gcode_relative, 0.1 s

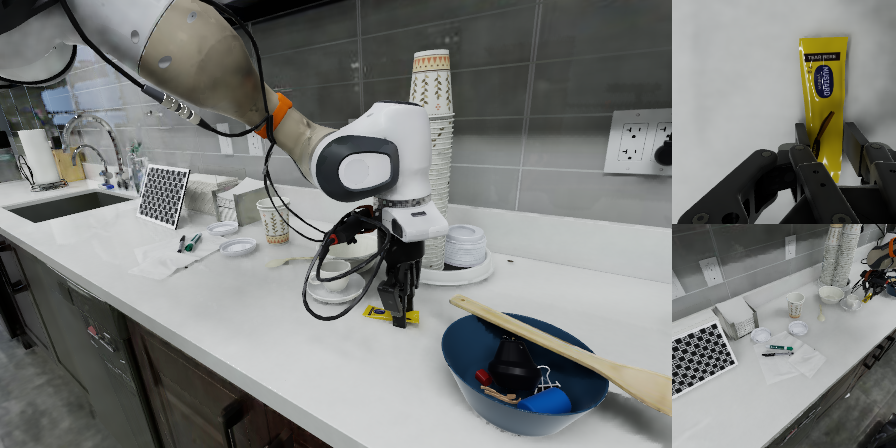R 611 -335 12, 0 -1 -100, 100 10 0, 31. Camera 146 -567 361, 75 58 -33, 59 -80 -6

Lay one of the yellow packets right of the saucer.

G91 G1 X-0.1 Y0.0 Z3.0 A0.0 B0.0 C0.0 S34.9
